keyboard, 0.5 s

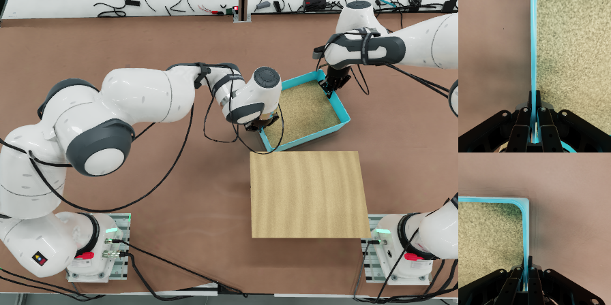R 375 964 564, 3 96 -27, 93 7 36, 5. L 96 963 418, 4 100 1, 94 -4 35, 5. Camera 1033, -2 95 32, 100 2 0

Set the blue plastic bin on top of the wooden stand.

R> d1 r30 w10 x5 L> d1 r31 w10 x5
